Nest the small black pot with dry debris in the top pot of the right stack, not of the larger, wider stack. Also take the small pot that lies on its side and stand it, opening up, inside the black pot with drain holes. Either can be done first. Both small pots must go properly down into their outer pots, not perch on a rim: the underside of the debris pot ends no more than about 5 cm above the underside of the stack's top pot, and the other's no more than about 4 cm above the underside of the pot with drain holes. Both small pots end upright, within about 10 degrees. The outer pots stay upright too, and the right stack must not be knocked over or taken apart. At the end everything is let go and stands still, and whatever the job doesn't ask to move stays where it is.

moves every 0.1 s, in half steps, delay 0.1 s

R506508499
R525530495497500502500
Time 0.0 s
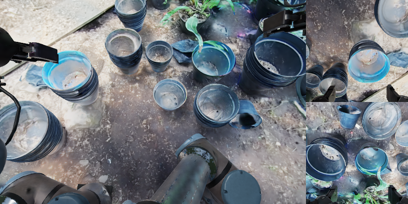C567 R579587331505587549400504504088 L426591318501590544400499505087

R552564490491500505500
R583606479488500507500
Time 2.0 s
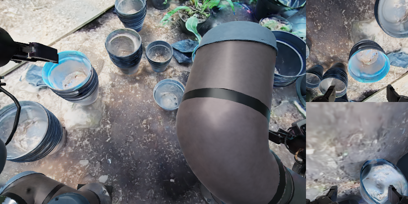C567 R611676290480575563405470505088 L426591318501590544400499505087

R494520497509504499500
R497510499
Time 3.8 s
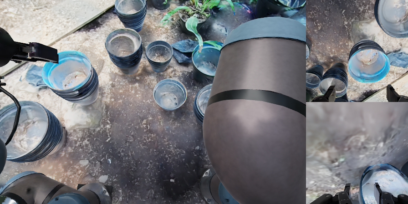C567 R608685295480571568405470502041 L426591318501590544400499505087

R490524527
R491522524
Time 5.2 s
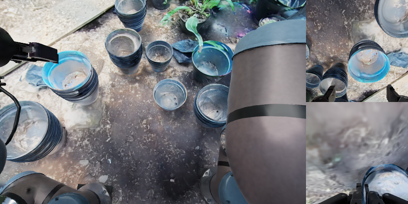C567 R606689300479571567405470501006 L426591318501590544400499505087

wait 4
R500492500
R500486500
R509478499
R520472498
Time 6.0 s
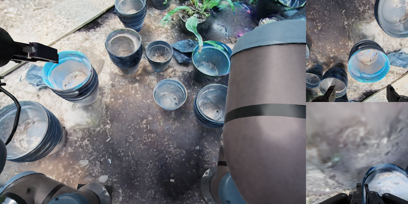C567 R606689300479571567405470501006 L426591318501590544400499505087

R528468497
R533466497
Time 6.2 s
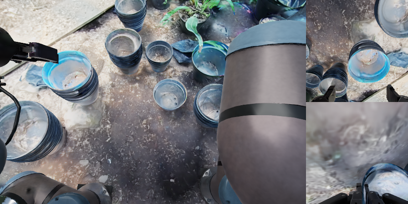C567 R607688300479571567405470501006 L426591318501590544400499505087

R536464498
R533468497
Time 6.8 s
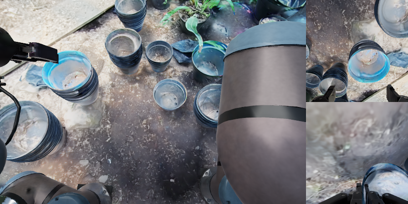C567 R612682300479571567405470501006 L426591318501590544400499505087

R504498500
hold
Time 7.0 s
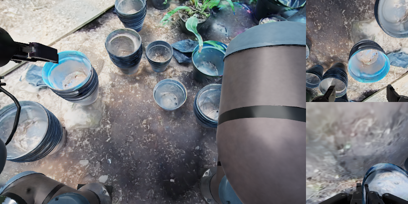C567 R612682300479571567405470501006 L426591318501590544400499505087

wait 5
R500494500498498501494
R503480501495494503494
R507456500488488507494
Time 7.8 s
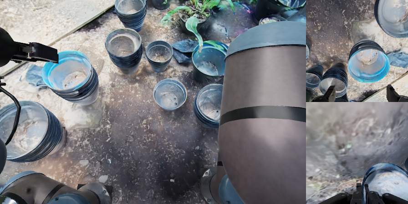C567 R613682300479571567405470501006 L426591318501590544400499505087

R511426503480480509494
R512390509472472512494
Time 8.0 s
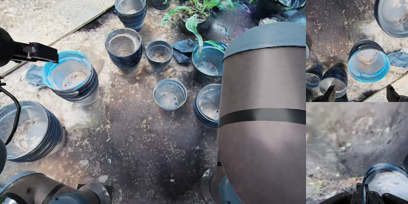C567 R613680300477572565405469500006 L426591318501590544400499505087

R510356517463466512494
R502322527457462509494
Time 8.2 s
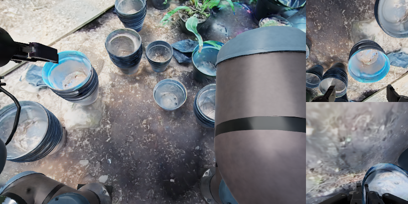C567 R614674300472575560406467497006 L426591318501590544400499505087

R486292536452460505494
R469270542450460502494
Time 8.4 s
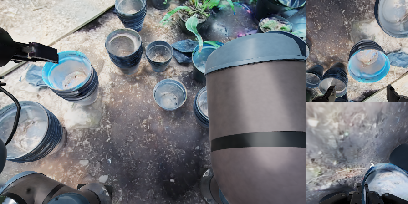C567 R615664302465579551407464492006 L426591318501590544400499505087

R451258543450460497494
R433256539452462493494
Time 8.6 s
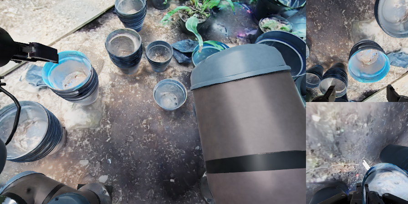C567 R614651304461583539408462488006 L426591318501590544400499505087

R421266532454466490494
R418288523461470488494
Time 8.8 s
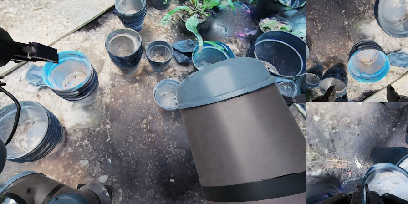C567 R611640306459586530409462485006 L426591318501590544400499505087

R422322513469476486494
R439368506478482490494
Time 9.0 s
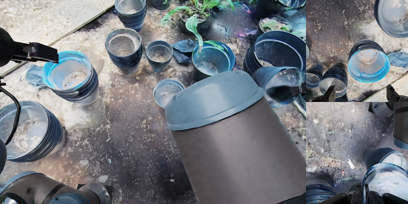C567 R605623309459590517409462482006 L426591318501590544400499505087

R457414502486488492494
R474450499493494495494
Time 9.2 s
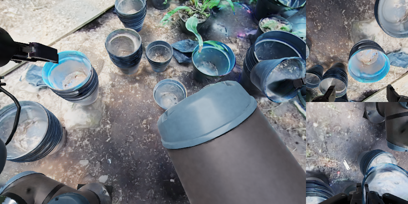C567 R601614309461592511409464480006 L426591318501590544400499505087

R486474499496498498494
R492488498
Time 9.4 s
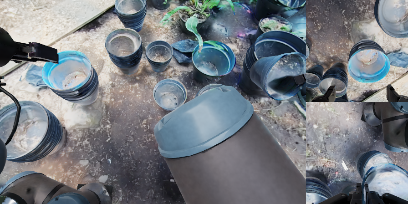C567 R600610309462592508409464479006 L426591318501590544400499505087

R496494498
hold
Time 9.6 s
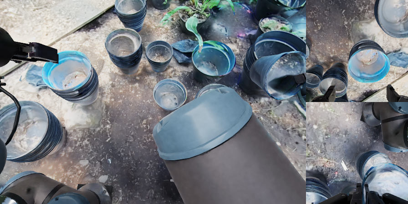C567 R599609309462592508409464479006 L426591318501590544400499505087

hold
hold
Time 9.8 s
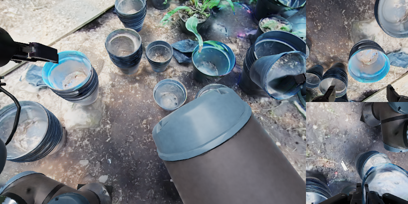C567 R599609309462592508409465479006 L426591318501590544400499505087

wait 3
R498502504498498501494
R489506513494494501494
R478512529489488502494
R460520547481480504494
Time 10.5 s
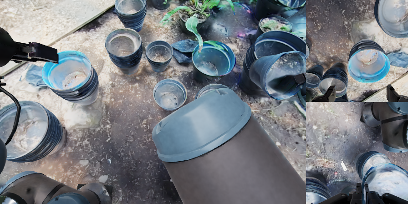C567 R598609309462592506409464479006 L426591318501590544400499505087

R439528566476474503494
R419538583469466502494
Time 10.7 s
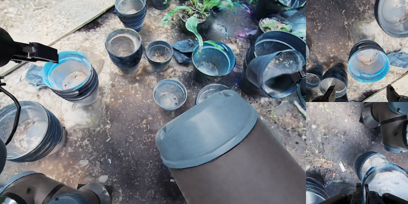C567 R596610312461592502410463477006 L426591318501590544400499505087

R394548597463460501494
R370558606459456497494
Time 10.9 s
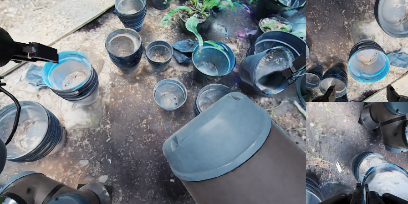C567 R592612316461592494412461473006 L426591318501590544400499505087

R347566611457452490494
R323574609456448484494
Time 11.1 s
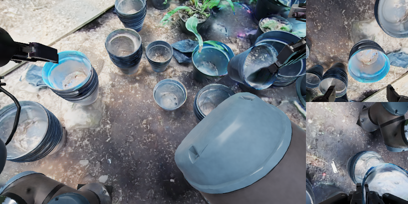C567 R585615323462591483415458469006 L426591318501590544400499505087

R304580601457446479494
R291586590460444475494
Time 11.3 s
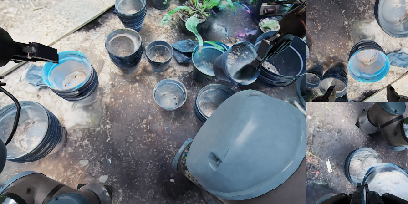C567 R575619329467590471417457464006 L426591318501590544400499505087

R282588575463446473494
R283588558468448470494
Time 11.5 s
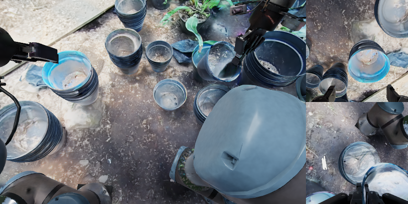C567 R563624335475588459420458458006 L426591318501590544400499505087

R292582541473452470494
R312574524480458470494
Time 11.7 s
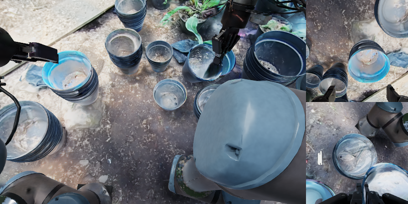C567 R550629339485586451422459452006 L426591318501590544400499505087

R343564513486466476494
R383548506491474480494
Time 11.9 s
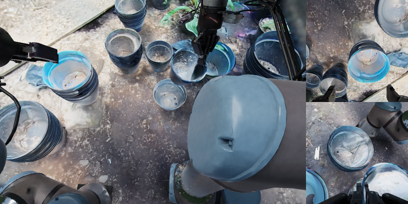C567 R538634341495584446424462447006 L426591318501590544400499505087

R422532502495484487494
R454520501496490493494
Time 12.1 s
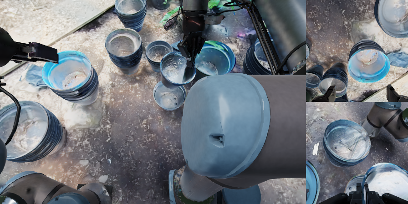C567 R530637342502583444426464443006 L426591318501590544400499505087

R477510500498494497494
R488506500
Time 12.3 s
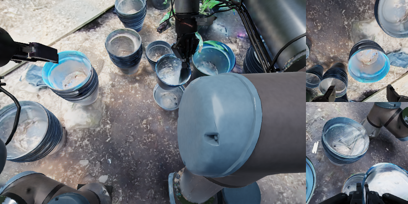C567 R527638342505582443427465442006 L426591318501590544400499505087

R496504500
R497502499
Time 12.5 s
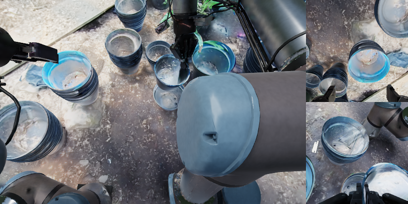C567 R526638342506582443427465441006 L426591318501590544400499505087

hold
hold
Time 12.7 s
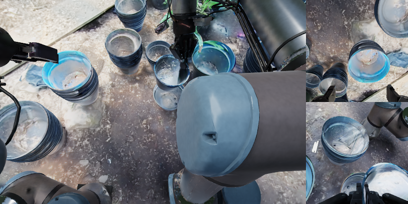C567 R526639341506582443427465441006 L426591318501590544400499505087

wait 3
R500510496500500496494
R500520488499500491494
R500530484497500488494
R498538478498500485494
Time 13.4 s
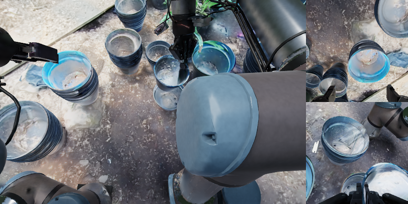C567 R526639341508582443427466441006 L426591318501590544400499505087

R498542478497500483494
R498546478497500483494
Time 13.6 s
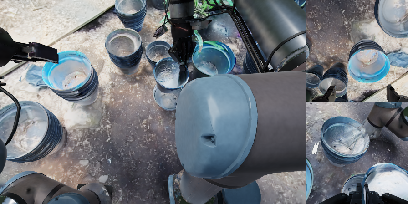C567 R526642340510581443426468441006 L426591318501590544400499505087

R500546479496500481494
R499548482496500481494
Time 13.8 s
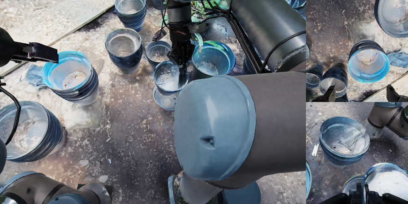C567 R526644339513581442425470441006 L426591318501590544400499505087

R500548484496500481494
R500550488496500481494
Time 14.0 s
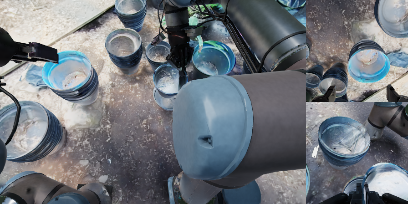C567 R526647338516580442424473441006 L426591318501590544400499505087

R499550491497500488494
R500550493499500491494
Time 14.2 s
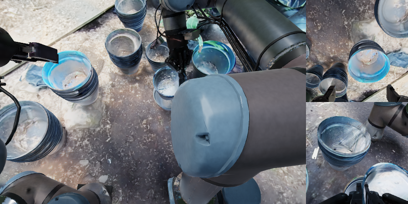C567 R526649337519579441423475442006 L426591318501590544400499505087

R500550496
R501552497
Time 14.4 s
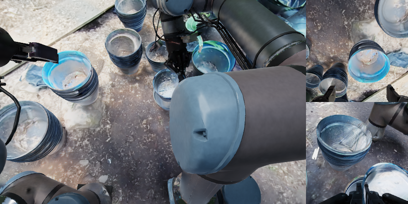C567 R526652337521578441422476442006 L426591318501590544400499505087

R501552497
R501542497
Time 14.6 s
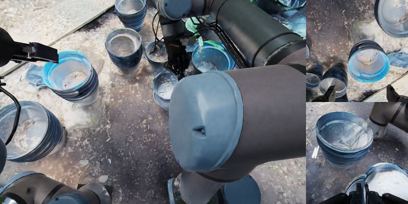C567 R526656337521578441422477442006 L426591318501590544400499505087

R501542497
R499542498
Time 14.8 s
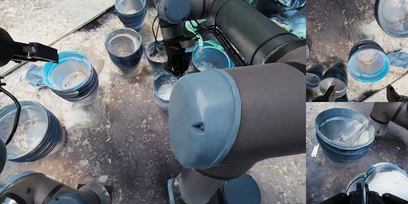C567 R526658337522578441422478442006 L426591318501590544400499505087

R499546498
R499548498
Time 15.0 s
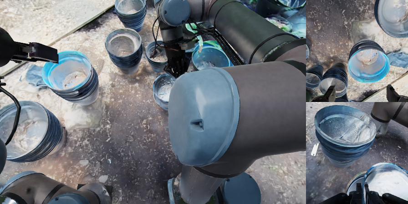C567 R526661337522578441422478442006 L426591318501590544400499505087

R501550497
R501542497
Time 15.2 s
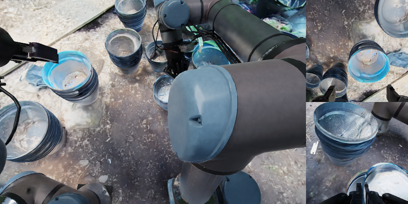C567 R526664337522578441422478442006 L426591318501590544400499505087

R501540497
R501540497
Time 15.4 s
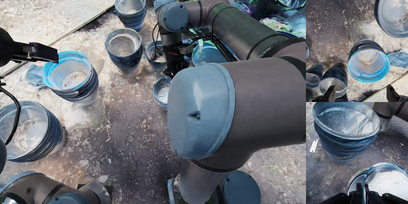C567 R526666336522578441422478442006 L426591318501590544400499505087

R501534497
R500532500
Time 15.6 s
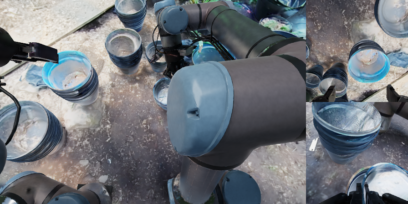C567 R526668336522578441422478442006 L426591318501590544400499505087

R500524500
R500518500
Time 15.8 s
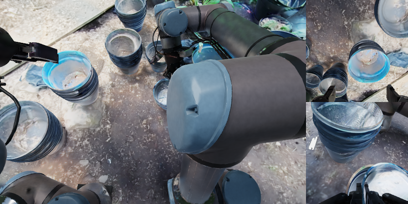C567 R526670336522578441422478442006 L426591318501590544400499505087

R501512497500500500514
R501508497500500500507
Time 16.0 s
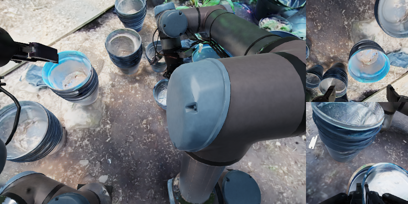C567 R526671337522578441422478442006 L426591318501590544400499505087

R501506497500500500507
R501504497499500498507
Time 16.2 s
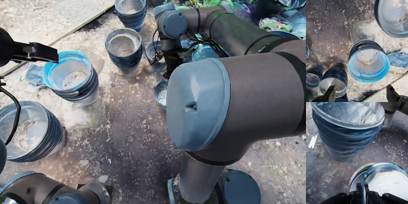C567 R526672337522578441422478442008 L426591318501590544400499505087

hold
hold
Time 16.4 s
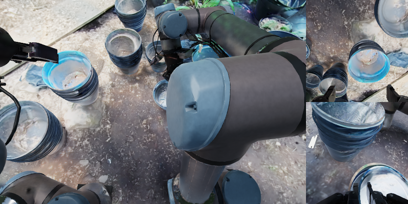C567 R526672336522578441422478442015 L426591318501590544400499505087

hold
hold
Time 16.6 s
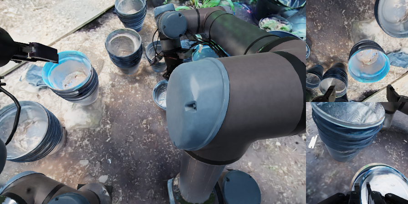C567 R526672336522578441422478442013 L426591318501590544400499505087

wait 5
R499490505
R498480508
R495470512
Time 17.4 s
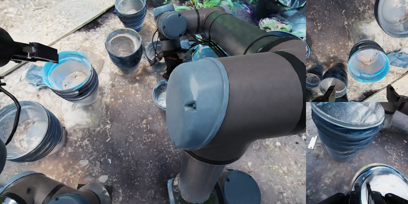C567 R526672336522577441422478442013 L426591318501590544400499505087

R495462515
R493456516
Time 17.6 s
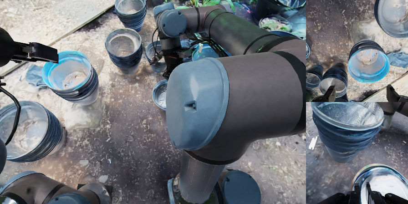C567 R526671337522577441422478442013 L426591318501590544400499505087

R494452517
R494450517
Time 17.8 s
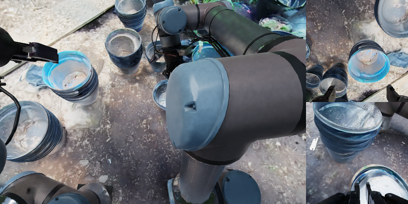C567 R525668337522577440422478442013 L426591318501590544400499505087

R494454517
R493454516501502502532
